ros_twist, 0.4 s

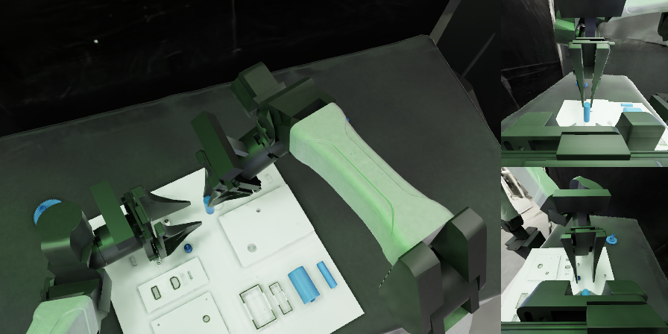R 413 -17 136, -11 82 -55, 99 13 0, 14. L 407 27 106, 21 -97 -11, -98 -21 1, 38. Camera 166 9 772, 40 -15 -90, -32 -95 1

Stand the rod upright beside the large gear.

right_twist: {linear: {x: 0.000, y: 0.001, z: 0.003}, angular: {x: 0.01, y: -0.01, z: 0.00}}
right_gripper: {position: 0.010}
left_twist: {linear: {x: 0.005, y: -0.024, z: -0.002}, angular: {x: 0.00, y: 0.00, z: -0.04}}
left_gripper: {position: 0.038}
